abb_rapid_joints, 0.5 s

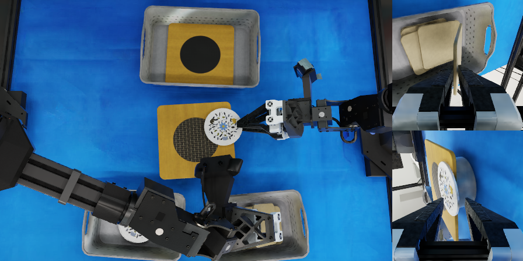R joints -4 7 68 -2 -53 90, 14 -105 66, 2 92 -39, -2 -39 -92, 27. L joints -23 35 -15 23 40 -129, -191 -113 107, 3 -57 -82, 3 -82 57, 4. Camera -156 6 786, 21 -1 -98, 0 -100 1
T_ROB_R: MoveAbsJ [-3.6,7.3,68.1,-1.8,-53.3,89.7], vmax, fine, tool0;
T_ROB_R: g_MoveTo 27.2;
T_ROB_L: MoveAbsJ [-23.3,35.1,-15.1,22.7,40.2,-129.1], vmax, fine, tool0;
T_ROB_L: g_MoveTo 3.6;

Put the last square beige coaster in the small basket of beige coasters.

T_ROB_R: g_MoveTo 26.7;
T_ROB_L: MoveAbsJ [-23.6,36.4,-12.6,25.8,37.1,-132.8], vmax, fine, tool0;
T_ROB_L: g_MoveTo 0.0;
